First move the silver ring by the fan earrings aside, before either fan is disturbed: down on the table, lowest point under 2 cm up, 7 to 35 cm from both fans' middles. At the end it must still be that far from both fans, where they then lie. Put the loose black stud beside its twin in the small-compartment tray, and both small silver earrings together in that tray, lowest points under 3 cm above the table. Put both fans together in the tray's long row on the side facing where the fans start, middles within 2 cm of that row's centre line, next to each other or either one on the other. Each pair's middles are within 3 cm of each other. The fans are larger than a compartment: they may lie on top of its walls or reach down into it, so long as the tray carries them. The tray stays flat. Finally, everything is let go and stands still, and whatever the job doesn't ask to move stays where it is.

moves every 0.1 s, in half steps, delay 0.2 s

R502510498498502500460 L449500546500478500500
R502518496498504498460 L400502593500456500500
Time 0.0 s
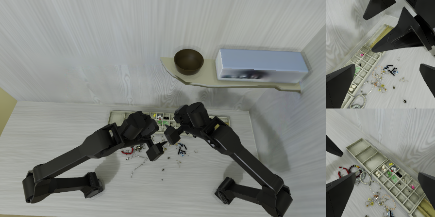C561 R515677335446563555572502569086 L503675318569561539548502412087

R505540491491514495460 L371500602500446500500
R509558489487524492461 L372500588500450500500
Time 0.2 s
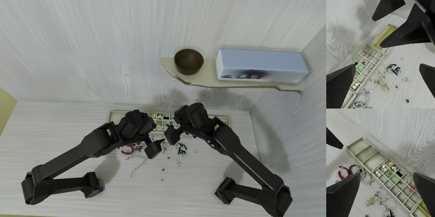C561 R515679335447565555573502568050 L494675327563562548559502420086

R514588484483530490483 L375500565500454500500
R516606482480532488495 L379500553500456500500
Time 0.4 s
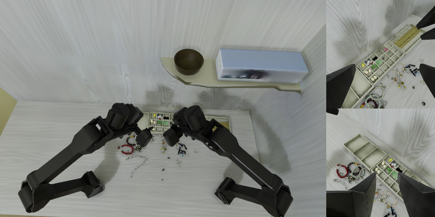C561 R516683334451567556576503565023 L484675334556561556570502428086

R515620478478534488506 L395498535500460500500
R515624478478538488500 L404500526500464500500
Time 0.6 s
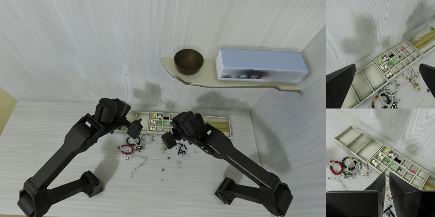C561 R517692332460572556583503556009 L472675341546561564581502441086

R516626480480538486500 L423500515500472500500
R514624482480536486500 L435500510500476500500
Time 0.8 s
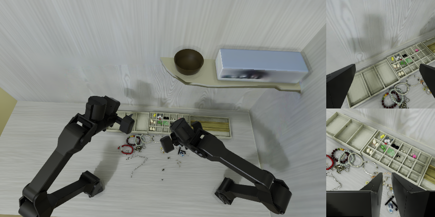C561 R519707329472579554591503542011 L459675344535561571589502454086

R510610487480534488500 L458500505500486500500
R507598489479534490500 L472500503500490500500
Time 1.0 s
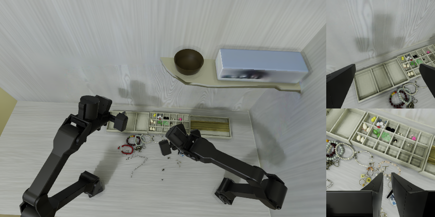C561 R520717327481583553594501533011 L454675346530561573592502461086

R505580493483532490500 L488500501
R505568495485528490500
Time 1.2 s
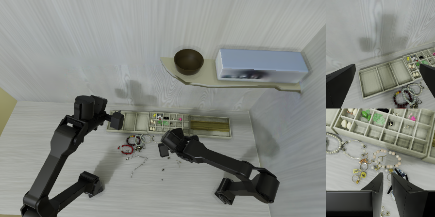C561 R522730326493588547598498519011 L449675346526561574594502466086

R502544498491516495500
R500530498496506498500
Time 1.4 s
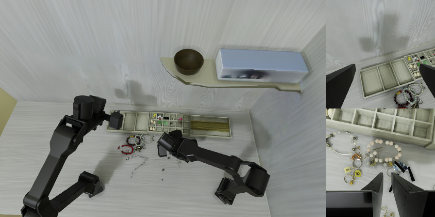C561 R522737325501591543599495509011 L449675346526562574594502466086

R500516500
R500506500
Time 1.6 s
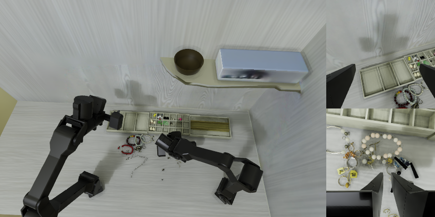C561 R523740325503591541600495506011 L449675346526561575594502466086

hold
hold
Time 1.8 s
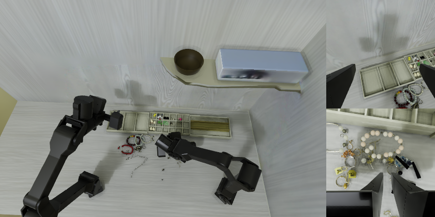C561 R523741325503591541600494506011 L449675346526562575594502466086

R502510514
R505522526
R504526518
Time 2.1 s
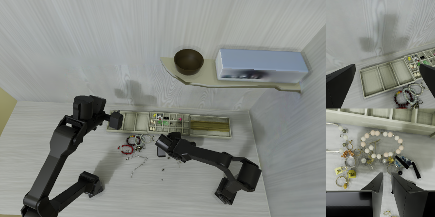C561 R523742325503591541600494505011 L449675346526562575594502466086

R501524506
R498520500
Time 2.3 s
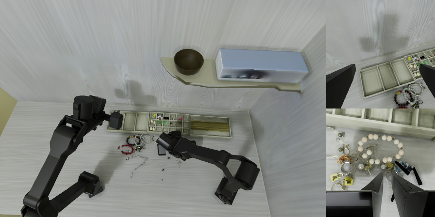C561 R523744328503591541600494506011 L449675346526562575594502466086

R500518500
R500510500500500500495
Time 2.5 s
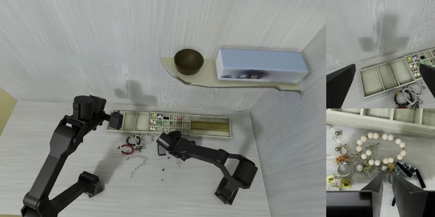C561 R523747328503591541600494506011 L449675346526562575594502466086

R502504500500500500495
R502506500498500500496
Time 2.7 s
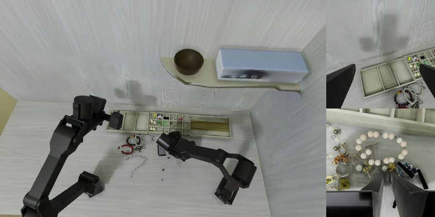C561 R522747328502591541600495507005 L449675346526562575594502466086

R506504501
R508504499
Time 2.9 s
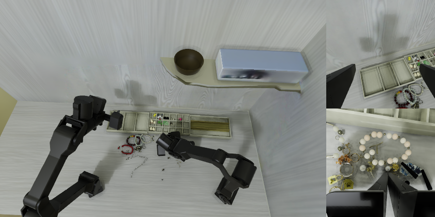C561 R522747328501591541600496507000 L449675346526562575594502466086

R506504499
R506490499500502498506
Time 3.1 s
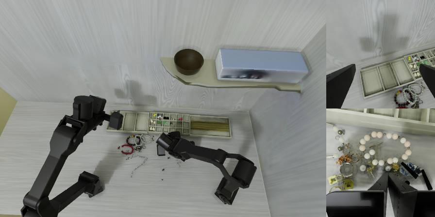C561 R522747328500591541600497507000 L449675346526562575594502466086

R506476499
R504464502
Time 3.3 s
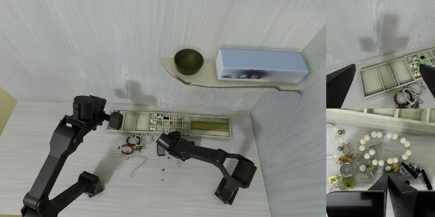C561 R522747328501591541600496506000 L449675346526562575594502466086

R500458502
R500474502
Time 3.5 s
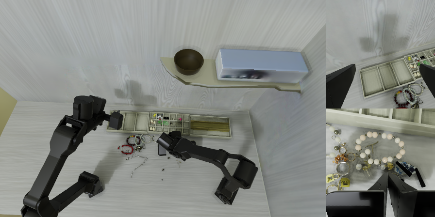C561 R523745327503591540600494506000 L449675346526562575594502466086

R498490502
hold
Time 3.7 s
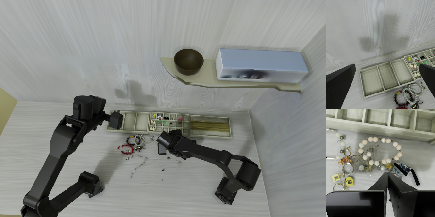C561 R523741328503591540600495506000 L449675346526562575594502466086

hold
hold
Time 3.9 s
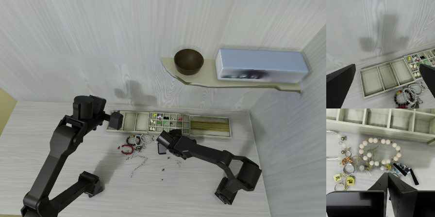C561 R523740328502591541600495506000 L449675346526562575594502466086

hold
R484500488500494500500
R467500476500486502500
R442500457500480504500
R427500442498478504500
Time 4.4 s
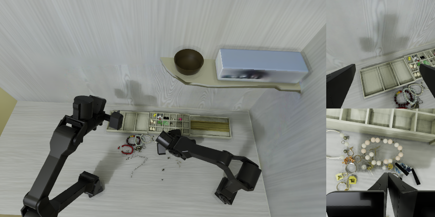C561 R520740325500591541599495510000 L449675346526562575594502466086

R420502439498478504500
R423502443498480504500
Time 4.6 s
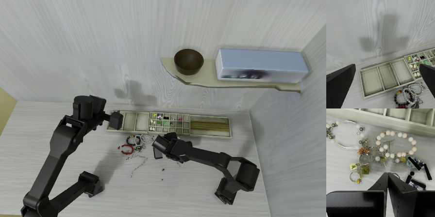C561 R513740320496591541598497518000 L449675346526562575594502466086

R445516458498484502500
R460526471500486502500
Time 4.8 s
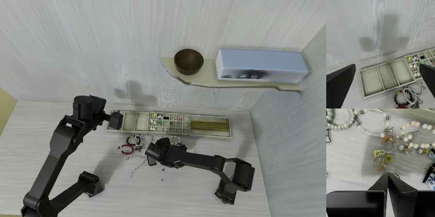C561 R505741315492591540597498525000 L449675346526562575594502466086

R482532486500492500500
R495526495
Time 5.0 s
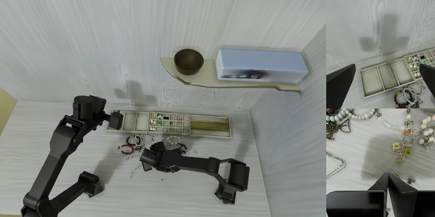C561 R502742312490591539596499528000 L449675346526562575594502466086

R502516500500500500514
R502506500500500500510
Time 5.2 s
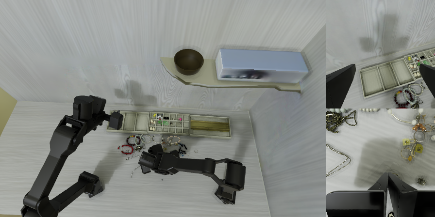C561 R500745311488591539595499531000 L449675346526562575594502466086

R500502500500500500506
R500500500500500500495
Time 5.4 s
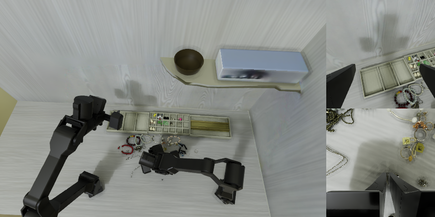C561 R500746311488591539595499530015 L449675346526562575594502466086

hold
hold
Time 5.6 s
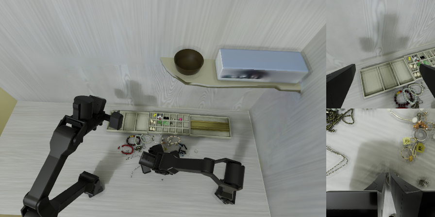C561 R500746311488591539595499530009 L449675346526562575594502466086

hold
hold
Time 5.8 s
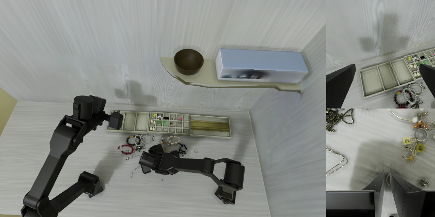C561 R500746311488591539595499530009 L449675346526562575594502466086

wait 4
R500486498491492495500
R500472498485484492500
R511470474474468485516
R522478451467458480516
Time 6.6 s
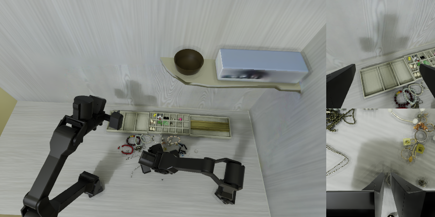C561 R501745311489593536594498533009 L449675346526562575594502466086

R527492442463454476507
R526500447461454478500
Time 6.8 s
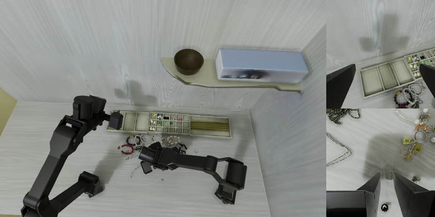C561 R503742306492597521588496548027 L449675346526562575594502466086

R517504460472464485500
R515504470480476488500
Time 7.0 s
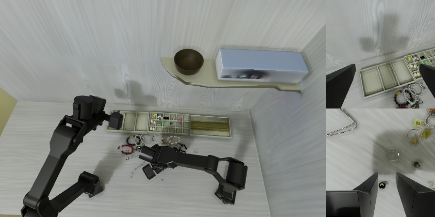C561 R505741301497600508579497562023 L449675346526562575594502466086

R506500485491490495500
R502498496
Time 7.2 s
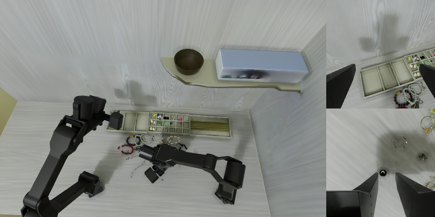C561 R507742298501600501573499569023 L449675346526562575594502466086

hold
hold
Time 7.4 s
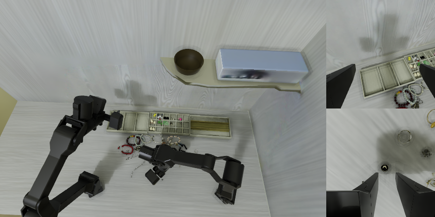C561 R507742297502600499571499570023 L449675346526562575594502466086

hold
hold
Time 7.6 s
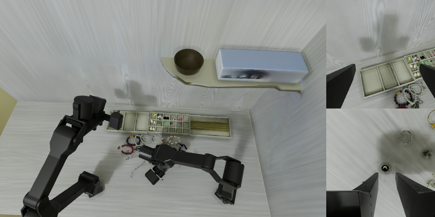C561 R507742297502600499571500570023 L449675346526561575594502466086

R498512502
R494524503
R496528502
R498524500
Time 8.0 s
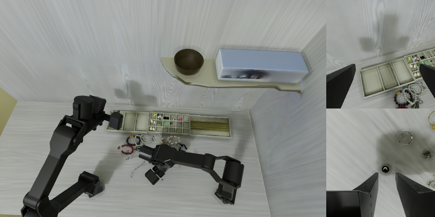C561 R507743297502600499571500570023 L449675346526561575594502466086

R502518500
R502514500
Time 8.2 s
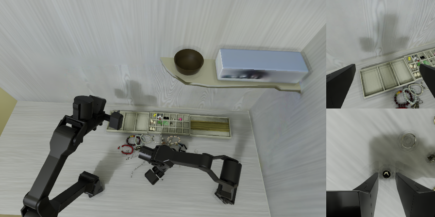C561 R506746297502600499571500570023 L449675346526561575594502466086

R500508500500500500485
R500502500500500500485
